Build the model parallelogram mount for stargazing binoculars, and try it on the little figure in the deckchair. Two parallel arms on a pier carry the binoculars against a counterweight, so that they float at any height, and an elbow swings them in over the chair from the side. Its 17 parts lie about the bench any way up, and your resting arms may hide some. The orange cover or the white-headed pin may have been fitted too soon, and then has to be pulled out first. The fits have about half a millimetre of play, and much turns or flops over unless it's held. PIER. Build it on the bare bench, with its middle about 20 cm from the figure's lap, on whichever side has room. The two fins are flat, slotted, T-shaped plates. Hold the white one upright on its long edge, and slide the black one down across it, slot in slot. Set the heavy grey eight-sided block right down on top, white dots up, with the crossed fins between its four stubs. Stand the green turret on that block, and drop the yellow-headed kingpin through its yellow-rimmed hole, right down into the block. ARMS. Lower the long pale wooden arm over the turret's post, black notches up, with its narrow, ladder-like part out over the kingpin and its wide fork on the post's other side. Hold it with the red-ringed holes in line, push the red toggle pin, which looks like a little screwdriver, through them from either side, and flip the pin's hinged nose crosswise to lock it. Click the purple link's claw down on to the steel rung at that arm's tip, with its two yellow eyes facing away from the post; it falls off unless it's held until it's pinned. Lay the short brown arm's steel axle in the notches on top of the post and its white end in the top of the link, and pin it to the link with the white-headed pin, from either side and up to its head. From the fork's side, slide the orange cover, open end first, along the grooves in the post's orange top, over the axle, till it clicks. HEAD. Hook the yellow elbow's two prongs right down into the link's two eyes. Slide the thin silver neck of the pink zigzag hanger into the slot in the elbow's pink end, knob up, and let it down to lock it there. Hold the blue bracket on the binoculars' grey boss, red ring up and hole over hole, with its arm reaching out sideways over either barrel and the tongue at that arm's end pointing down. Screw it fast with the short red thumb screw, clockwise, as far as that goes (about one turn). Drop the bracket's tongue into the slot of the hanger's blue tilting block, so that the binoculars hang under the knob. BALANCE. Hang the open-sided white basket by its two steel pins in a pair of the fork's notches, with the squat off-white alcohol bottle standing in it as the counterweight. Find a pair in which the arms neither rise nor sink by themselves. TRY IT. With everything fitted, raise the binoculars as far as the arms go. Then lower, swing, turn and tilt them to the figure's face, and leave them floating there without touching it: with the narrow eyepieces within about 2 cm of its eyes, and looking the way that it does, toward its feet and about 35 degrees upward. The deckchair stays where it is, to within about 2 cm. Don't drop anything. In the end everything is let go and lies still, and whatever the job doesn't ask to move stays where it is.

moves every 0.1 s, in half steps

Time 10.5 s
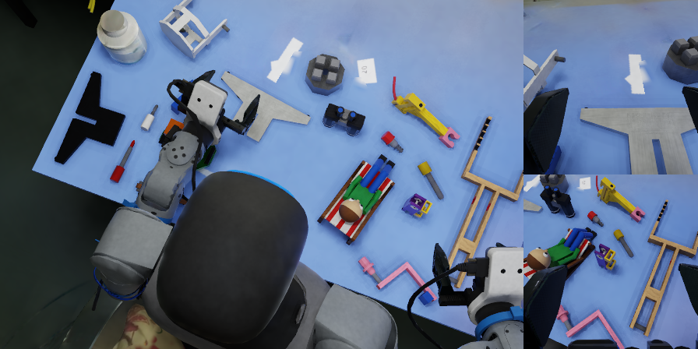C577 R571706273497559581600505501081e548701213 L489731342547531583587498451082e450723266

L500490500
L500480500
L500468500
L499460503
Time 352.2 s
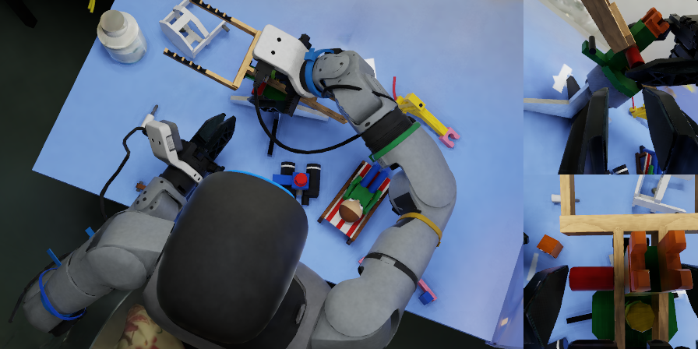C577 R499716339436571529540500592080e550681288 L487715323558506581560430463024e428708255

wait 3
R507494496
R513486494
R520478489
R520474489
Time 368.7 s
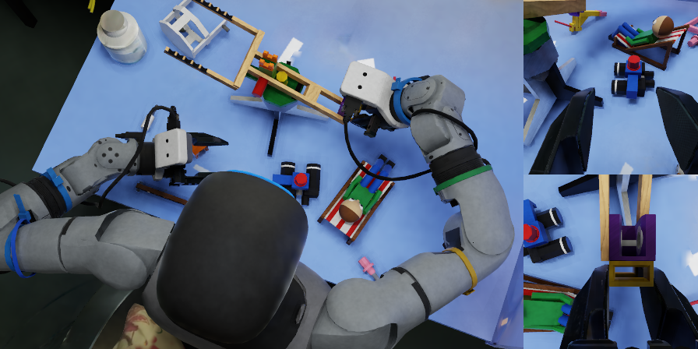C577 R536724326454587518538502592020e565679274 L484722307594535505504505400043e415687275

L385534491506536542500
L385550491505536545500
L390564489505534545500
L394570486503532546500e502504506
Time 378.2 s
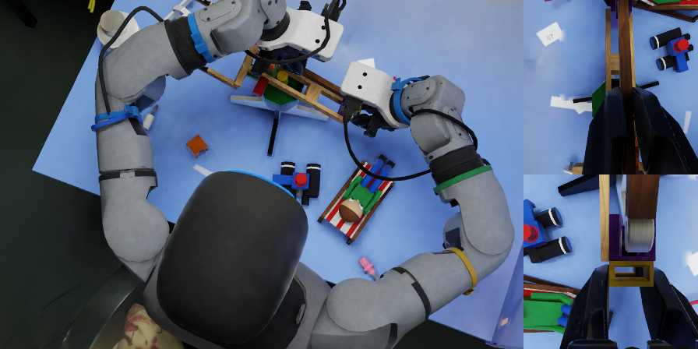C577 R536724326454587518538501592020e565679274 L514702336540590483461499408007e461668319

hold
L502502499
L502506499
L502508499502500499493
L502510499
L499510498
L500506500e497492499
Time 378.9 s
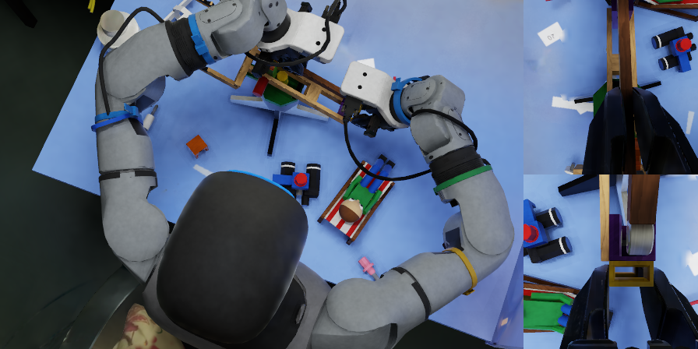C577 R536724326454587518538501592020e565679274 L514702336540590484461501408007e460668319

L500504500e497492499
L499504496
L499504498
hold
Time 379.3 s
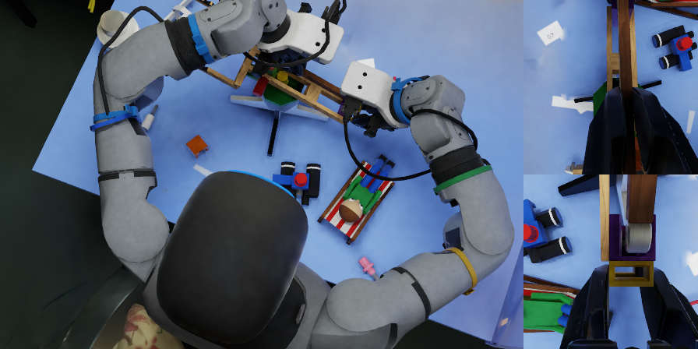C577 R536724326454587518538501592020e565679274 L514703336540590484461501408007e460667319

hold
hold
hold
hold
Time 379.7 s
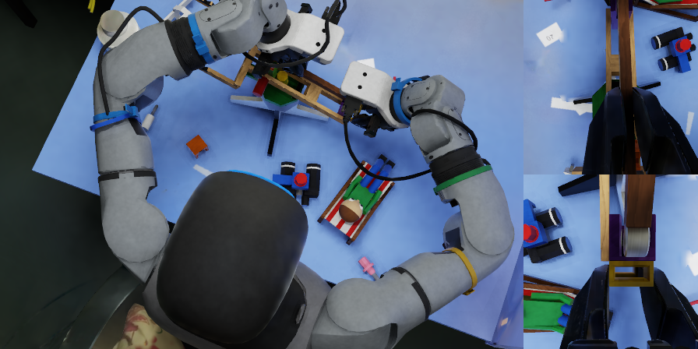C577 R536724326454587518538501592020e565679274 L514703335540590483461500408007e460667319

hold
hold
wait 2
R500500500501498504490
R500500500503498509490
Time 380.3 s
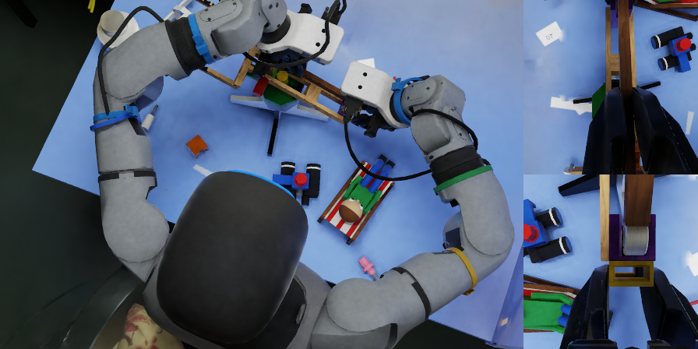C577 R536724326453586518538501593020e565679273 L514703335540590483461500408007e460667319

R500500500503500508490
hold
hold
hold
hold
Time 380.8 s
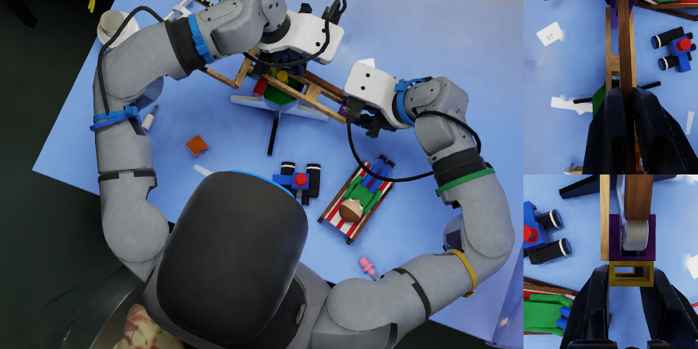C577 R536724326451585519537501593020e565680273 L514703335540590483461500408007e460667319

L498506501
L498510501502500499493
L500516500
L499520498
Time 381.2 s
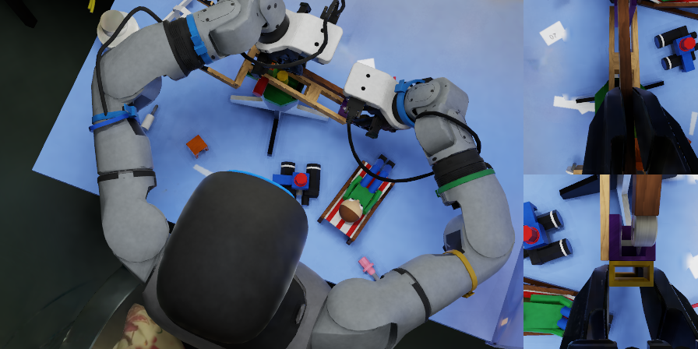C577 R536724326451585519538502593020e565680273 L514703336541590485461502408007e460667319

L499518498
L500500500500500500493
hold
hold
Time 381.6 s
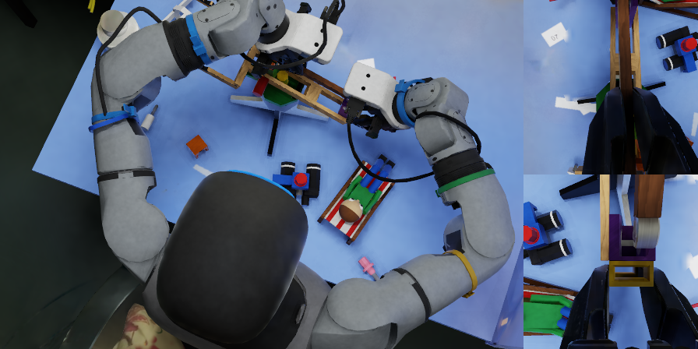C577 R536724326451585519538502592020e565680273 L514703336541590485461503408007e459667319

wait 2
L501500496
L501498491499502503493
L501498491
L502500493
